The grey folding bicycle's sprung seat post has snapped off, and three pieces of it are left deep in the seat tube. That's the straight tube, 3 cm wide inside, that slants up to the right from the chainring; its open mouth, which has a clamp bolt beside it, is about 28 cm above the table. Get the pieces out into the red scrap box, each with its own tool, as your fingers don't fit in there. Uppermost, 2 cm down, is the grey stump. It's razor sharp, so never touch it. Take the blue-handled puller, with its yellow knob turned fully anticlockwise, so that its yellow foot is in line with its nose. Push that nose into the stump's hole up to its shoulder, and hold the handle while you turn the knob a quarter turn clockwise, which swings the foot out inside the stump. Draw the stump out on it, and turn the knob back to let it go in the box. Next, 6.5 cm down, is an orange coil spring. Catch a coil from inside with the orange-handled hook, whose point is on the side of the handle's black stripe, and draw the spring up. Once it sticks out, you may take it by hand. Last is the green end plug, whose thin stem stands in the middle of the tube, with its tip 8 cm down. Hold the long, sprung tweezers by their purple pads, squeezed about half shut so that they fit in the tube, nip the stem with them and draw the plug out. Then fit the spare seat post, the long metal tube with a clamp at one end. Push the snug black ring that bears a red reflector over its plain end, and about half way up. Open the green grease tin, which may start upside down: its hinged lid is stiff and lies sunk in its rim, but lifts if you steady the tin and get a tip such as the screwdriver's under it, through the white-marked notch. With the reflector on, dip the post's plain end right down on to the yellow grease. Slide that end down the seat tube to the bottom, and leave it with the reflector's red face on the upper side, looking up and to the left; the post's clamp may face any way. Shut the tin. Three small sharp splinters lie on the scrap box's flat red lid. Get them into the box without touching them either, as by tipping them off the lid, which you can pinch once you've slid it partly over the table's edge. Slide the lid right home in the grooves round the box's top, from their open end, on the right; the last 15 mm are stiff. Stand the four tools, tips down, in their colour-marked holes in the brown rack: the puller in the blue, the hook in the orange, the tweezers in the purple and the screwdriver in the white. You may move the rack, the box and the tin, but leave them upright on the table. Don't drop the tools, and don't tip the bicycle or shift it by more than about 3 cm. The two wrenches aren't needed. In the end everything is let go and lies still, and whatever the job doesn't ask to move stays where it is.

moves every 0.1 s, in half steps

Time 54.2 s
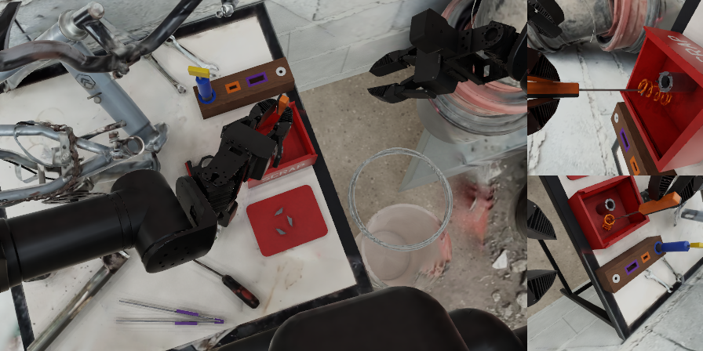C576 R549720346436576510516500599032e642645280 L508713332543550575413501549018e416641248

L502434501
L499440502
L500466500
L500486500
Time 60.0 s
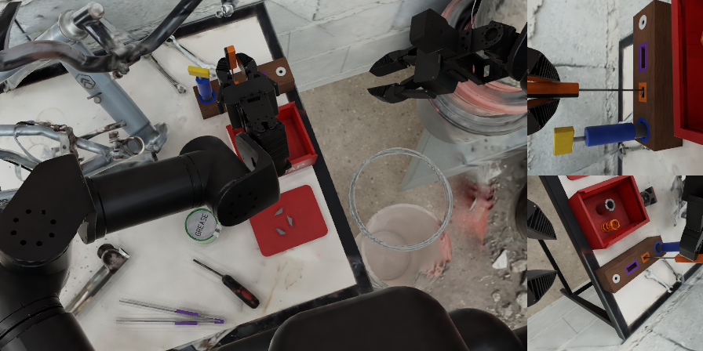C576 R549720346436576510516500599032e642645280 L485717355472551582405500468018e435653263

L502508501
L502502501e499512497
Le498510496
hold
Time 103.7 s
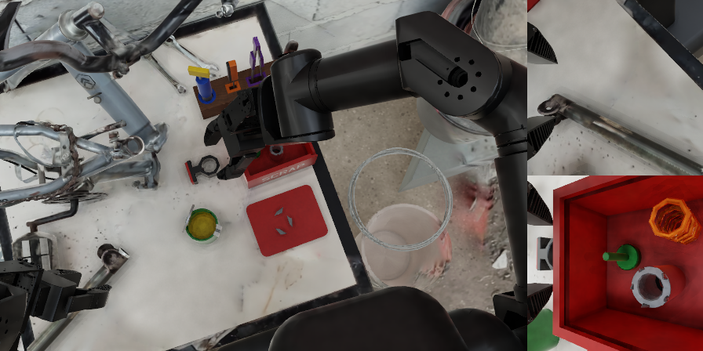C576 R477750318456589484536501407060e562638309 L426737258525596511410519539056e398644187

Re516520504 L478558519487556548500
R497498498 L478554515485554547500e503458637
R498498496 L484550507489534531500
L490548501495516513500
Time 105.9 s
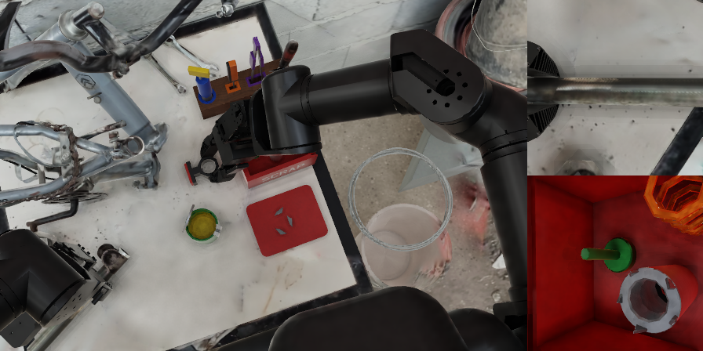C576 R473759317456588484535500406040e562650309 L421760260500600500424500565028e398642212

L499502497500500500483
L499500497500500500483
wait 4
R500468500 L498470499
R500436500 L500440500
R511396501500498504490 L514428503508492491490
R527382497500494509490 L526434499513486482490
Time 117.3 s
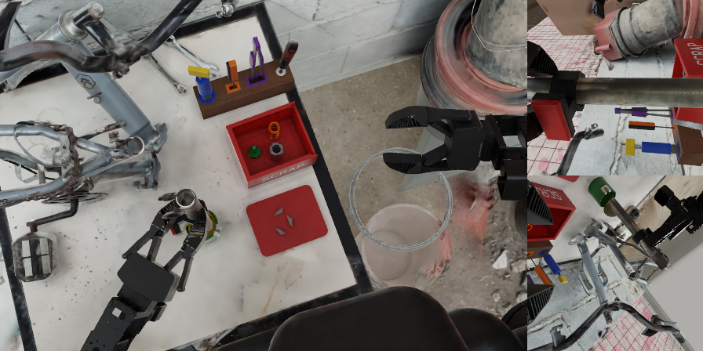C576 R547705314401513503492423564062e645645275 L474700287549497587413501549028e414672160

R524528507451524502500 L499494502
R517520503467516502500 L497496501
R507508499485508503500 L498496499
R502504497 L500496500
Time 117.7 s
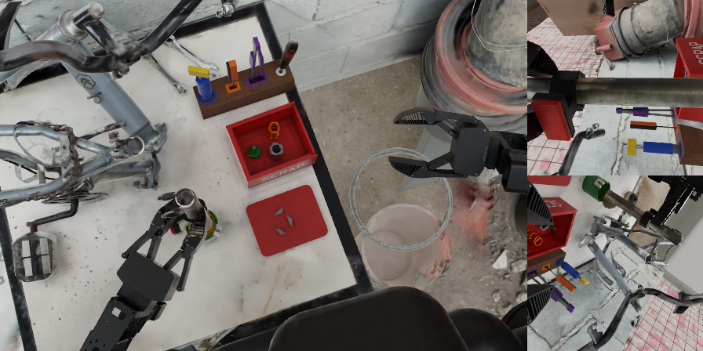C576 R551708316402513513503442582062e647647271 L474700287549497587413501549028e414673160

R500502496
R500502496
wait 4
L498518499500498500490
L497536498
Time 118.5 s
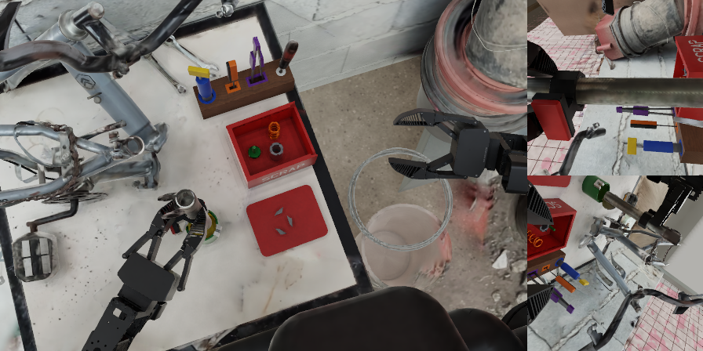C576 R551709315402513513503443582062e647647271 L474700287549496587413500549028e415673160

L498552499
L500554500
L500546500
L499534502
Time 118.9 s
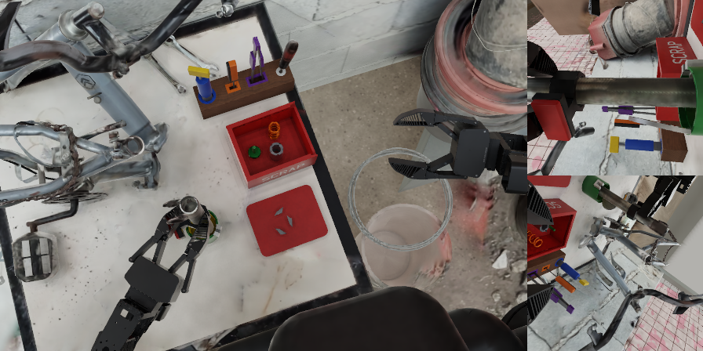C576 R551709315402513513503443582062e647647271 L474710287549496587413500549028e420680159

L499522502
L500518500
L500510500
L500506500
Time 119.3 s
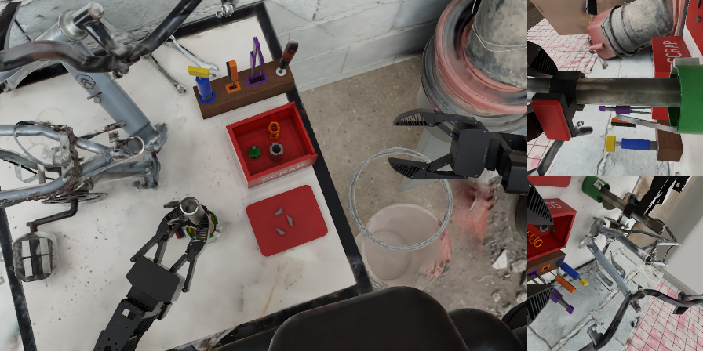C576 R551709315402513513503443582062e647647271 L474713287548495587413500548028e422683159

L500506500
L501506498
L501506498
L501504498
L501504498
L501504498
L500504500
L500504500
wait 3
L501482498
L501462498
L501426498
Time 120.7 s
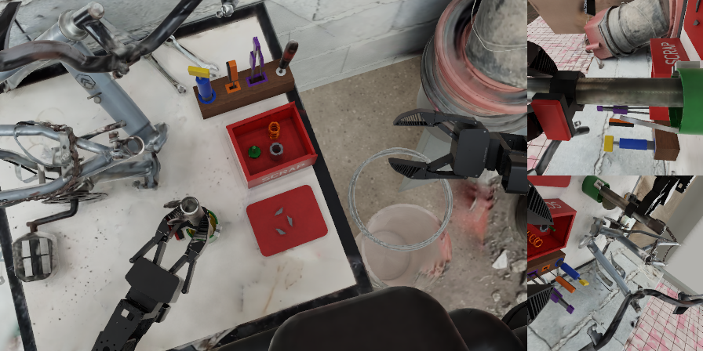C576 R551709315402513513503443582062e647647271 L473711287548499588412501548028e419679159

L501396503
L503384502
L504386500
L535400495503512511490
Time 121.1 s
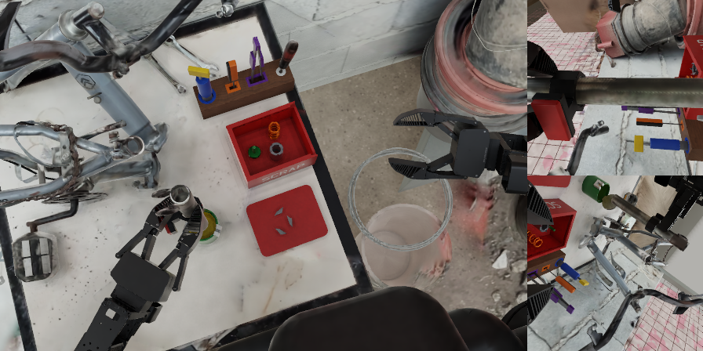C576 R551709315402513513503443582062e647647271 L473694287548498588412501548028e411666161

L563414490500524521490
L574400503500534532490
L572380520501540542490
L552366543503538548490
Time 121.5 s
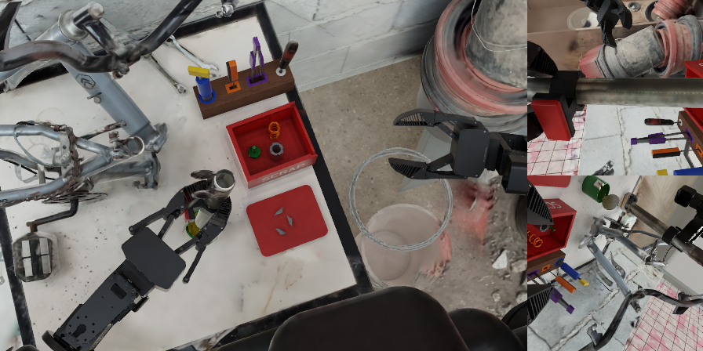C576 R551709315402513513503443582062e647647271 L487677289566519573429486569028e403652172

L533366560504534550490
L507376582504528550490
L490386595502524549490
L477418581503514536490
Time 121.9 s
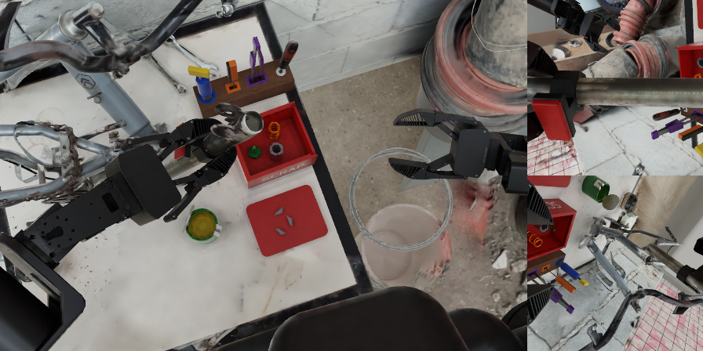C576 R551709315402513513503443582062e647647271 L487659303568545558452468582028e399627197

L477446561505508524490
L476490530503504511490
L476508514
L489508503
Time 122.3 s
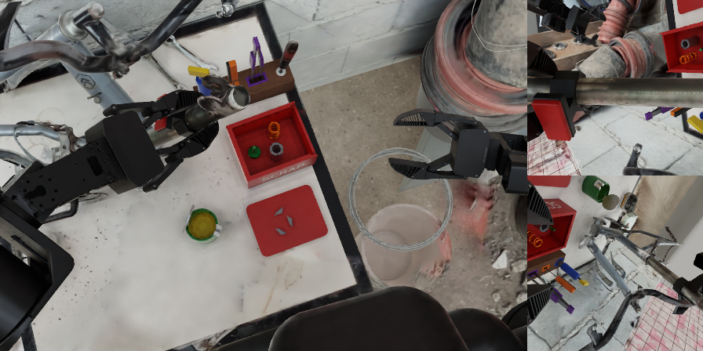C576 R551709315402513513503443582062e647647271 L482658309566550556457464583028e400621202

hold
L506486501
L506488501
L506488501
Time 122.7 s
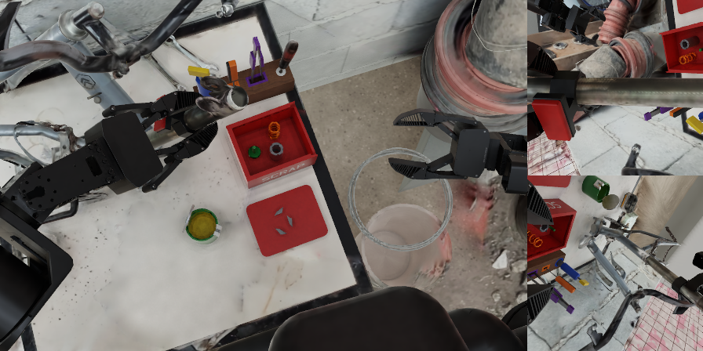C576 R551709315402513513503443582062e647647271 L482658309566550556456464583028e400621201

L503490502
L502492501
L500496500
hold
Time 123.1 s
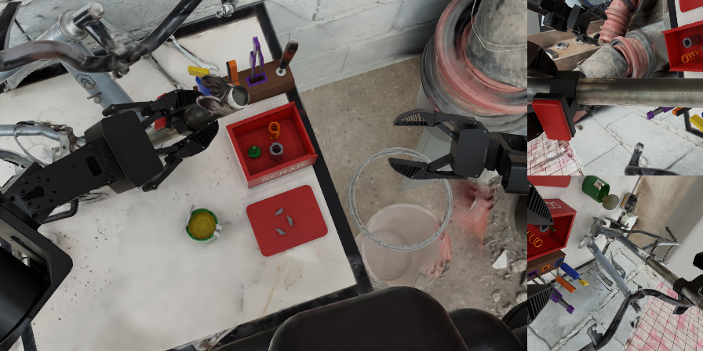C576 R551709315402513513503443582062e647647271 L482657309566549557457464582028e400622201

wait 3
L494506499
L485510498
L482516499
L484518500499498497490
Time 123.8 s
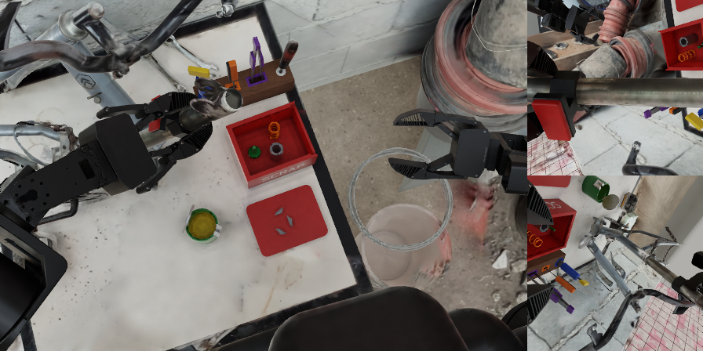C576 R551709315402513513503443582062e647647271 L480659309567549557457463582028e399623200

L486516501
L487516499
L493512501
L497506501
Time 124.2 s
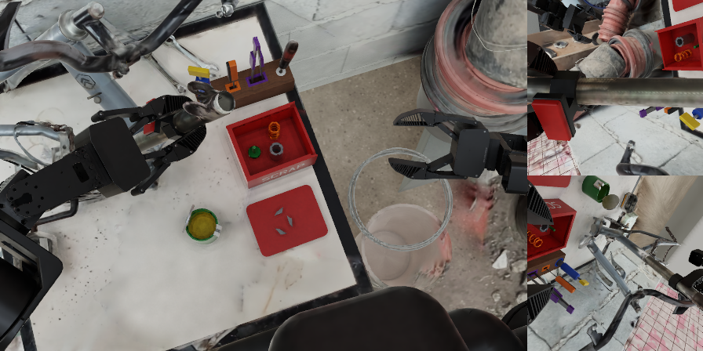C576 R551709315402513513503443582062e647647271 L478661309567548557456463582028e399626198

hold
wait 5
L484522500
L469540501
L460552502
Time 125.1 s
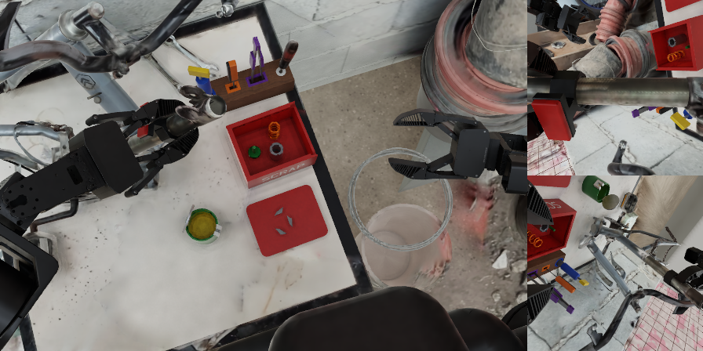C576 R551709315402513513503443582062e647647271 L474666309567548557456463582028e398628197

L461550501
L459550500
L458550501
L461550501
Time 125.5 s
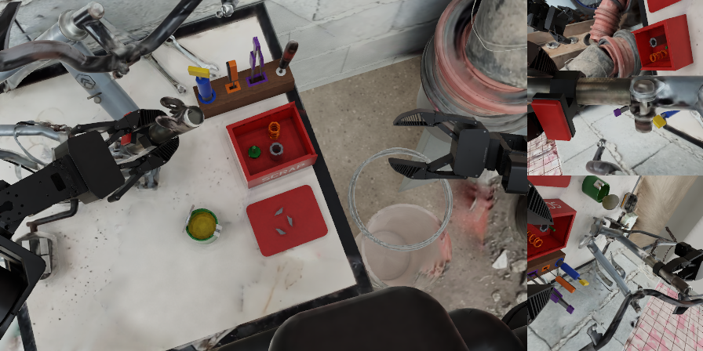C576 R551709315402513513503443582062e647647271 L467676309567548557456463582028e397634195

L462548499
L472536500
L479526500
L487518499
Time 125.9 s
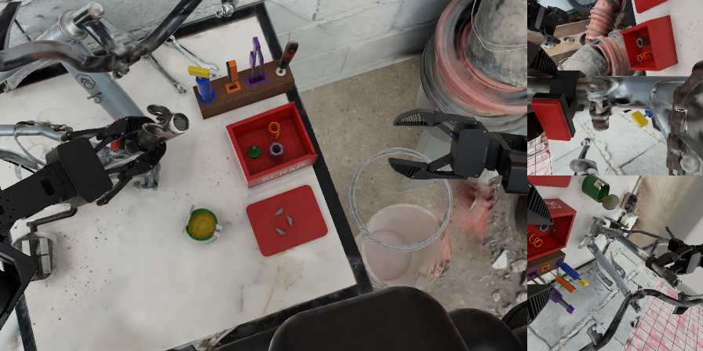C576 R551709315402513513503443582062e647647271 L461682309567548557456464582028e397636193

L487516499
L491510500
L496504500
L496504500
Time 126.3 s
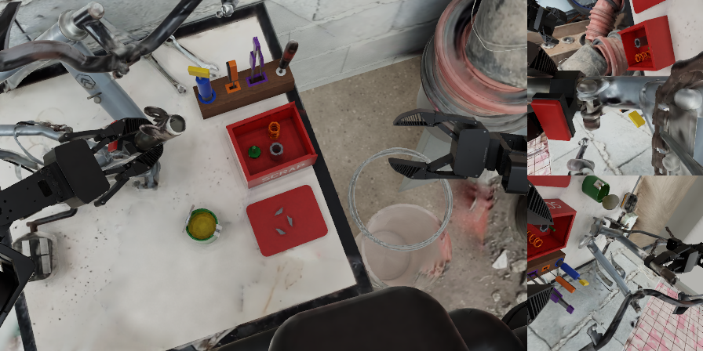C576 R551709315402513513503443582062e647647271 L461683309567548557456464582028e397637193

L496504500
L496504500
L496504500
L497504501
L497504501
L497504501
L497504501
L497504501
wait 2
L498502499499500502521
L500500500499500502521
L503496499500500500518
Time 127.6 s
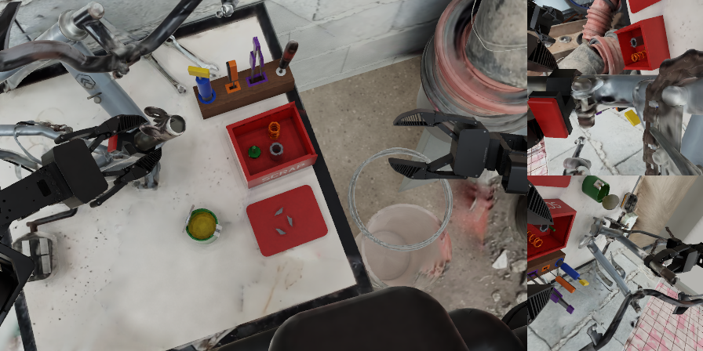C576 R551709315402513513503443582062e647647271 L459684310566549557456464582043e397637193

L508494498501502498508
L493474480
L475456463
L460440457498496495460
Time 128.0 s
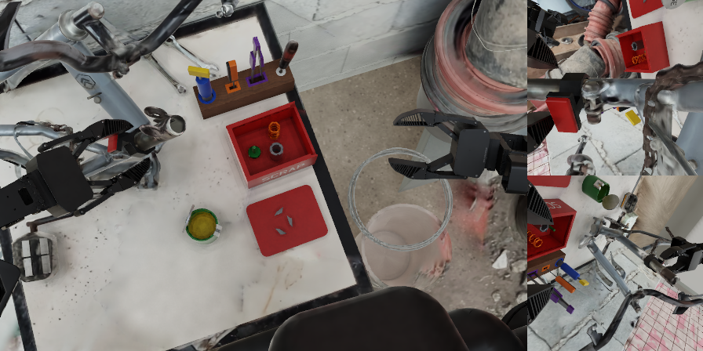C576 R551709315402513513503443582062e647647271 L455680305566549557455466582044e398641187

L455438454496494491460
L461452467492476473461
L468466480485458457479
L488486481487448454494
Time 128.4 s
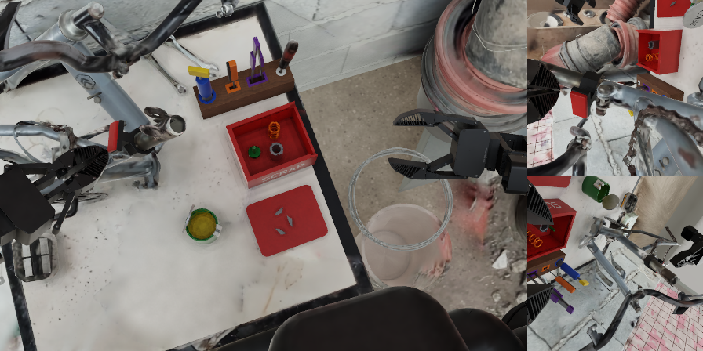C576 R551709315402513513503443582062e647647271 L446674299563543565435482574000e401650175

L499488486495444456500
L519500483498444455500
L525506484498444455500
L537520479493448452500
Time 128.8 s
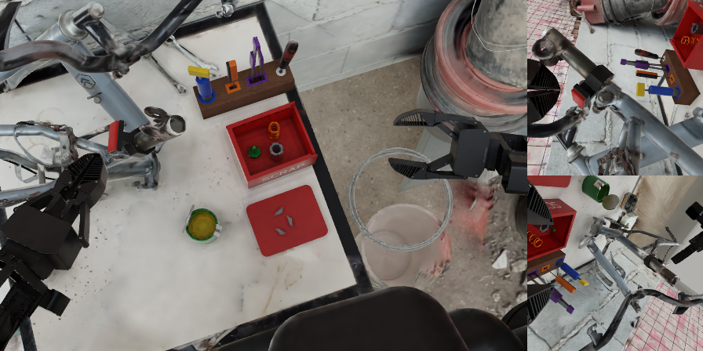C576 R551709315402513513503443582062e647647271 L445675297536527589407514533000e410666162

L543528481490450448500
L547534483484454447500
L551540483476458445500
L550544485469464446500
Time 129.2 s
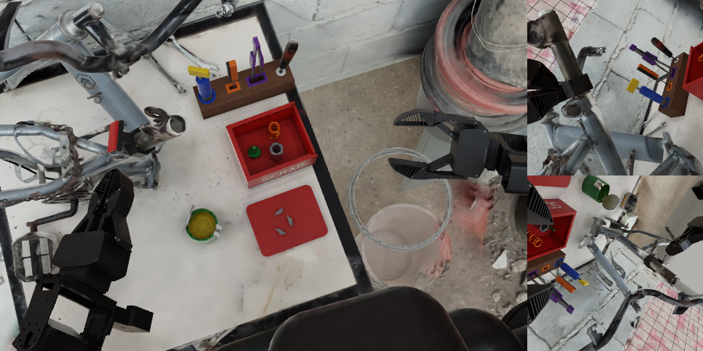C576 R551709315402513513503443582062e647647271 L450682295514530594411546498000e417673157

L552548486464468445500
L549550486456474448500
L549552486452478447500
L538552489449482453500
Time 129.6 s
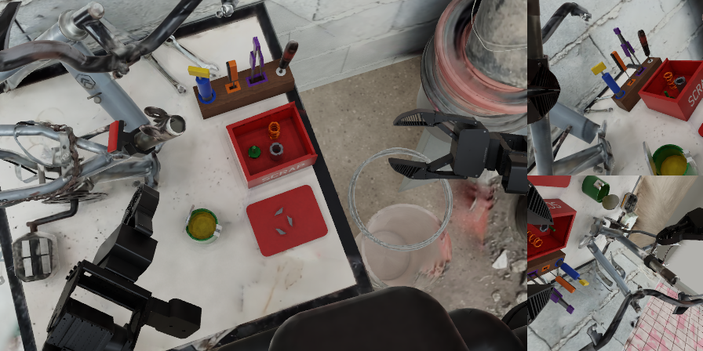C576 R551709315402513513503443582062e647647271 L458696291511559580443569457000e410672168

L538556489445488455500
L527556492442490460500
L522558494441492462500e490530579
L517560498441494462500e515568575
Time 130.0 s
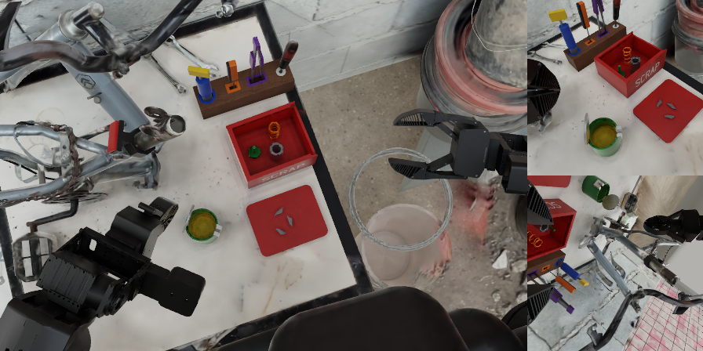C576 R551709315402513513503443582062e647647271 L463710288527583548466555424000e405672183

L518562501440496459500
L510562503445494464500
L504562505450492467500
L504554505472496480500
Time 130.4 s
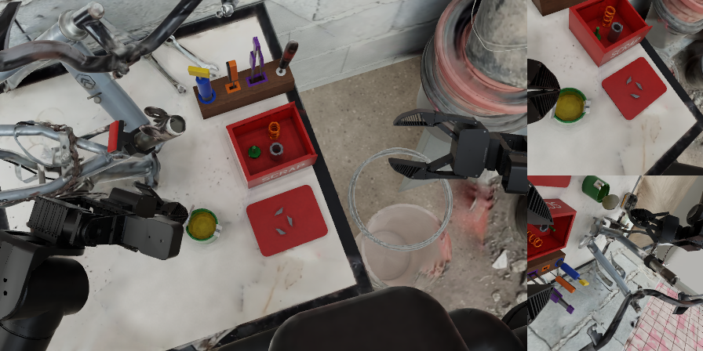C576 R551709315402513513503443582062e647647271 L465724287547587517480529407000e410684195

L502546505492498493500
L502524501
L504506498
L503496502
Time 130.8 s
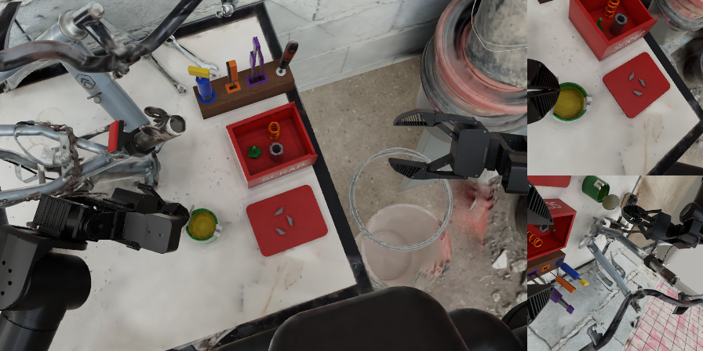C576 R551709315402513513503443582062e647647271 L465729287548587516481528406000e411686196

L503494502
L503494502
L503494502
L503496502
L502496501
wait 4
L499514502
L501526503
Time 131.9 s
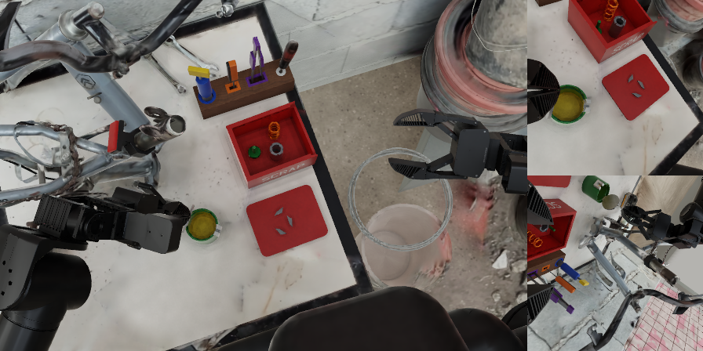C576 R551709315402513513503443582062e647647271 L465729288548586516481529406000e411686196

L504528498
L507522495
L517518491
L527516488
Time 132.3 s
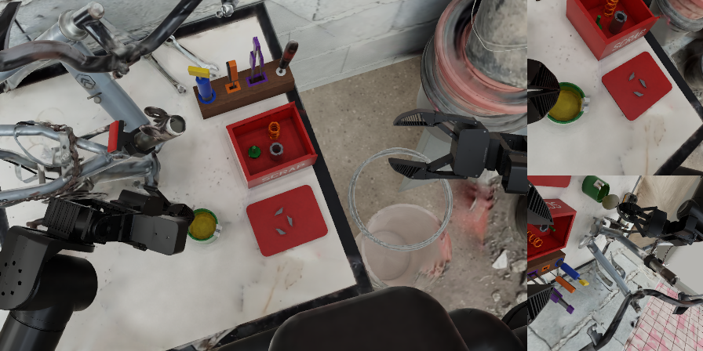C576 R551709315402513513503443582062e647647271 L467733288548586517481529406000e412688195

L531518485
L531524485
L527528485
L527530485
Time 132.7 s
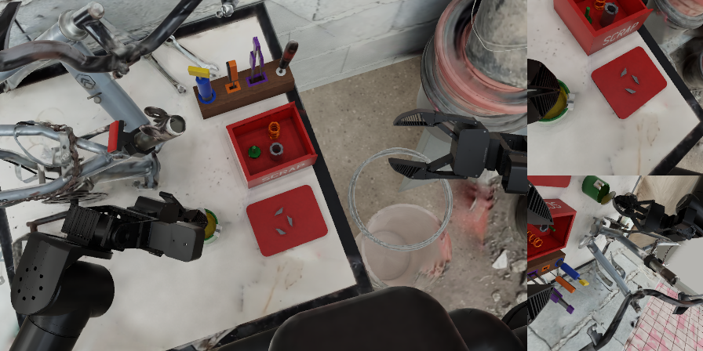C576 R551709315402513513503443582062e647647271 L473737286548586517481529406000e414690194

L520532488
L517534491
L508534493
L506532494
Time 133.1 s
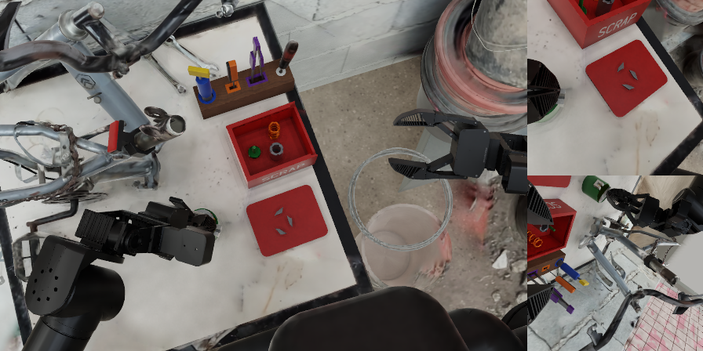C576 R551709315402513513503443582062e647647271 L476742285548586517481529406000e415691194

L500526496
L500522496
L500514496
L500508496
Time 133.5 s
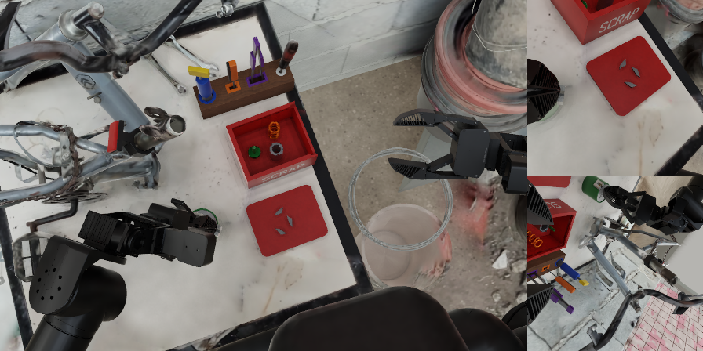C576 R551709315402513513503443582062e647647271 L476745285548586517481529406000e416692194

L499506497
L499506497
L499506497
L499504497
hold
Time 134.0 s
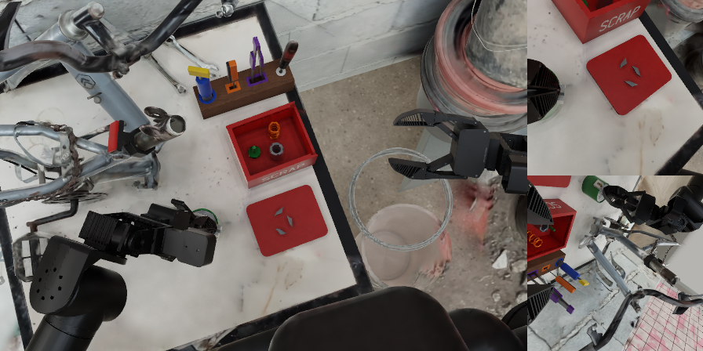C576 R551709315402513513503443582062e647647271 L476745284548586516481528406000e416692194

hold
hold
R502518497508506491462 L501472498
R505538491517514482462 L500444500
R508562482533524478470 L514448503506498506500
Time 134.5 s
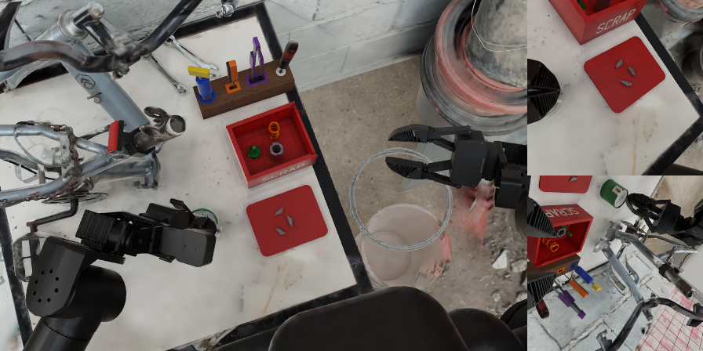C576 R552714314404520518502438579037e650650262 L476741283548587515481527406000e415691194

R509580475545528473488 L528472504512494511500
R511594469552522477500 L548504488521494519500
R509600464554514482500 L556524479531496527500
R511606460552496490500e482570483 L554546469539500524500
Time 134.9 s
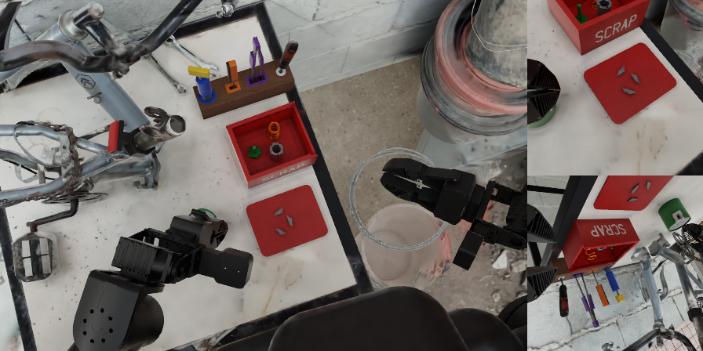C576 R555736307412523541498411545025e652661246 L482742284530588536480542412000e418693189

R509604459550484496500e468604471 L546556471547504522500
R514598476548476504500 L524556482542504515500
R510588478545468509500 L514544499536506506500
R512574491538468510500 L505542507518504505500
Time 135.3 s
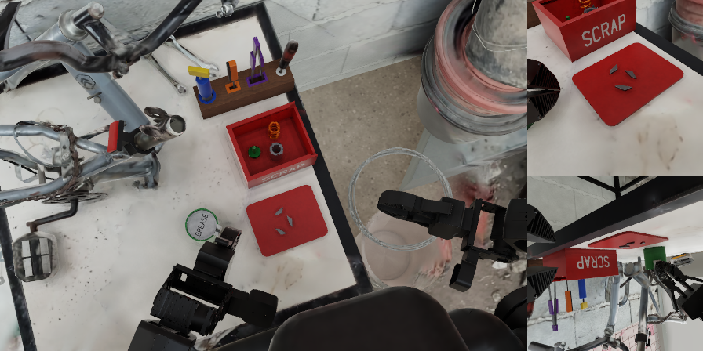C576 R557754299404506527497401511025e643682245 L487751283523577559473564428000e420694179

R510560494531470511500 L517544503
R490536506518482505500 L515522506e524522498
R472516514504494500500 L504504505e512510495
R477502508 L497498505
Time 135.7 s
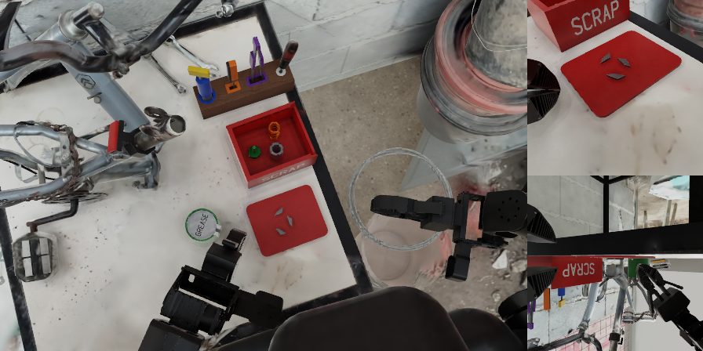C576 R555760299401500517500400500025e635691250 L489755283523577559472564428000e423697179

R494500503 L498498503
R500502500 L498496503
L498496503
L499496502
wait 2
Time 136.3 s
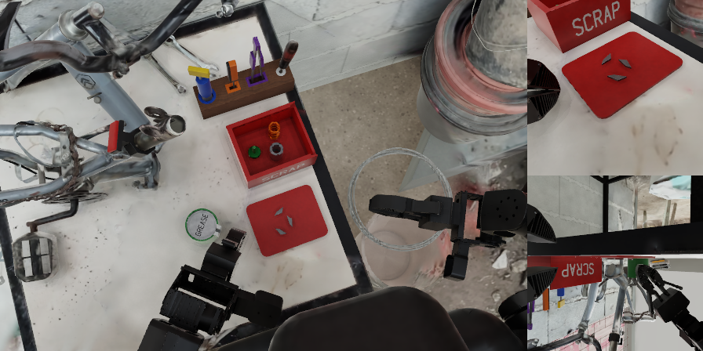C576 R554760299401500517500400500025e635691250 L489755283523577559472564428000e423697179

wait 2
L509514505
L517530507
L518530505
L514520503
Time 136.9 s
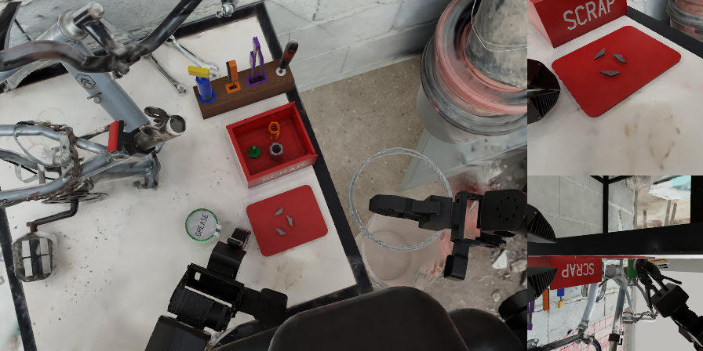C576 R554760299401500517500400500025e635691250 L491759284523577560472564428000e426699180

L517508507
L523504508
L531502511
L535502511
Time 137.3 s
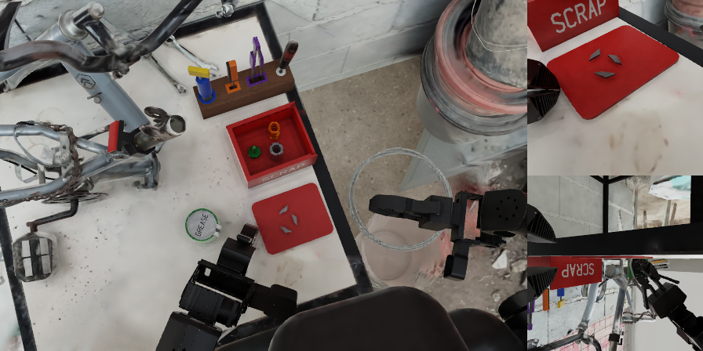C576 R554760299401500517500400500025e635691250 L496760286523577560472564429000e430703182

L537502512
L535502511
L534502512
L537502512
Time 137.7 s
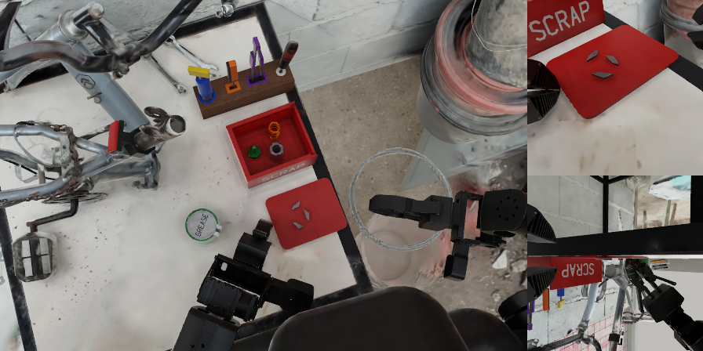C576 R554760299401500517500400500025e635691250 L503760289523577560472564429000e436707185

L537502512e538522510
L537502512
L534504510
L532502509
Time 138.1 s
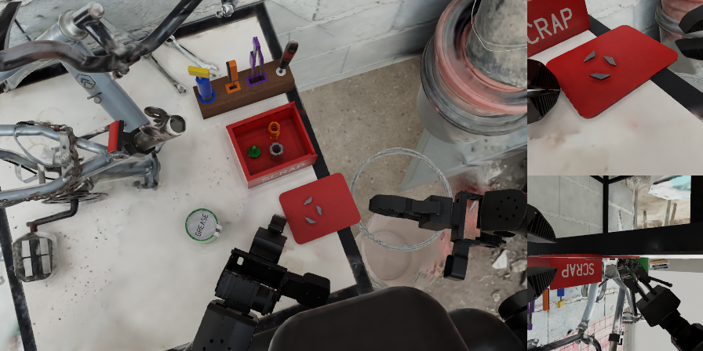C576 R554760299401500517500400500025e635691250 L509760291523577560472564429000e442711187

L519502506
L508502502
hold
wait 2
R483500509 L487486495
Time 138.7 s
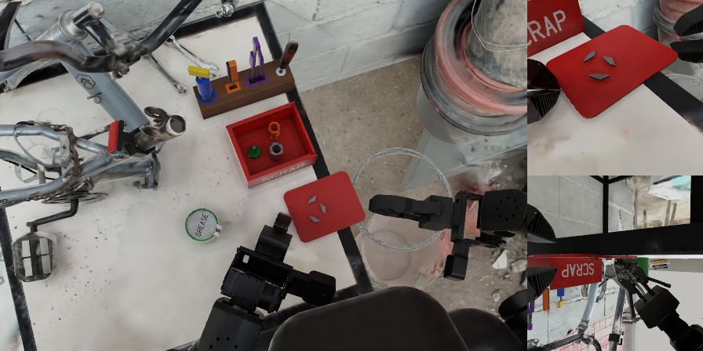C576 R554761300401501517499400500025e635692250 L511760291523577560472564428000e443711187

R466500515500498500500 L472470489
R454496516502498501493 L459440488
R455498511502498501493 L454424488503502499500
R462496506499498502495 L426420509506516497500
